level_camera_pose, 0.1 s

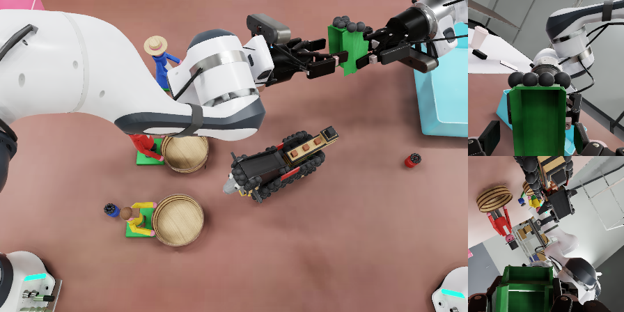R 246 645 476, -87 10 -48, 37 -50 -78, 49. L 197 614 476, 92 13 36, 37 -49 -78, 74. Camera 896, -2 93 36, 100 2 0
R561661369413510452537450422049 L549654369592513536537451422074

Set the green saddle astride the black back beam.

R561661369413511452537450422009 L551655369593513535537449422074
